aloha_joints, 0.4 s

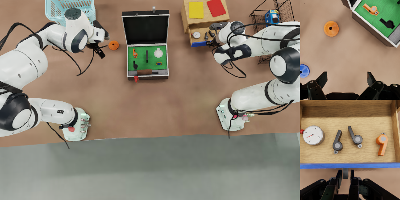R joints 5 -4 6 -162 -14 173 21, 424 -437 92, 25 1 -97, 5 -100 1, 23. L joints -12 -19 -20 -147 -8 129 27, 362 309 216, 0 0 -100, -79 -61 0, 89. Camera -156 16 1217, 20 0 -98, -6 -100 -1
[-0.209, -0.323, -0.340, -2.560, -0.131, 2.256, 0.474, 1.00, 0.081, -0.074, 0.097, -2.824, -0.246, 3.022, 0.371, 0.25]

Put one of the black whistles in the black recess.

[-0.209, -0.323, -0.340, -2.560, -0.131, 2.256, 0.474, 1.00, 0.085, -0.069, 0.094, -2.819, -0.239, 3.031, 0.360, 0.45]
